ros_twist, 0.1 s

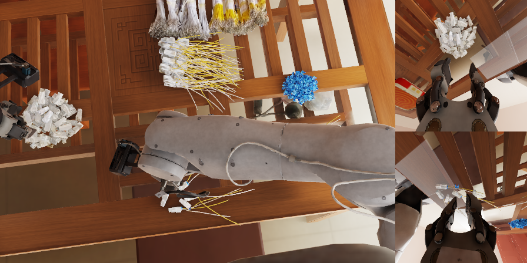R 383 64 48, 0 1 -100, 92 -40 0, 20. L 504 366 133, 16 -14 -98, -64 -76 0, 40. Camera 193 41 979, 29 -3 -96, -12 -99 0

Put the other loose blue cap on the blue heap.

right_twist: {linear: {x: -0.014, y: 0.024, z: -0.011}, angular: {x: 0.00, y: 0.00, z: 0.00}}
right_gripper: {position: 0.022}
left_twist: {linear: {x: 0.000, y: 0.000, z: 0.000}, angular: {x: 0.00, y: 0.00, z: 0.00}}
left_gripper: {position: 0.040}
